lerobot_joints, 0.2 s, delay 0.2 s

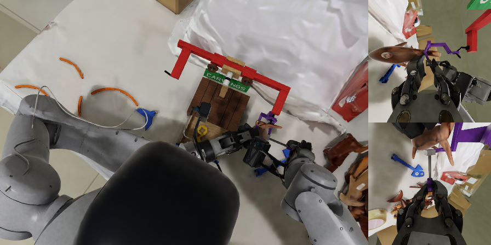R joints -16 -31 20 -127 -42 -32 75, 416 -168 184, 48 15 -87, 86 13 50, 11. L joints 50 -58 -7 -112 -34 -6 42, 398 -59 180, 81 -59 -1, 0 -1 100, 13. Camera 122 -30 1221, 19 12 -97, 54 -84 0
{"right_j1.pos": -15.8, "right_j2.pos": -31.0, "right_j3.pos": 20.4, "right_j4.pos": -126.7, "right_j5.pos": -42.1, "right_j6.pos": -31.9, "right_j7.pos": 75.4, "right_grip.pos": 9, "left_j1.pos": 50.0, "left_j2.pos": -57.9, "left_j3.pos": -7.3, "left_j4.pos": -111.7, "left_j5.pos": -33.9, "left_j6.pos": -6.3, "left_j7.pos": 42.4, "left_grip.pos": 11}

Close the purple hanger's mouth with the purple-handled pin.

{"right_j1.pos": -11.7, "right_j2.pos": -31.8, "right_j3.pos": 16.0, "right_j4.pos": -126.7, "right_j5.pos": -41.5, "right_j6.pos": -29.7, "right_j7.pos": 74.5, "right_grip.pos": 0, "left_j1.pos": 50.0, "left_j2.pos": -57.9, "left_j3.pos": -7.3, "left_j4.pos": -111.7, "left_j5.pos": -33.9, "left_j6.pos": -6.3, "left_j7.pos": 42.3, "left_grip.pos": 0}
